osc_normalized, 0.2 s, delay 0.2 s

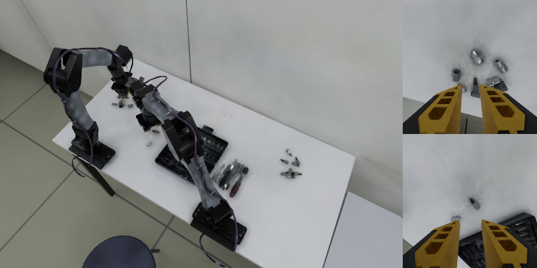R 194 126 73, 6 12 -99, 87 -49 -1, 31. L 306 359 49, 11 0 -99, -96 -27 -11, 24. Camera -239 -376 1035, 45 27 -85, 51 -86 0

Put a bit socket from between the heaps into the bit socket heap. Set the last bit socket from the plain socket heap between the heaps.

[-0.002, -0.006, -0.051, -0.024, -0.055, 0.329, 0.32, 0.000, 0.000, 0.000, 0.000, 0.000, 0.000, 0.48]
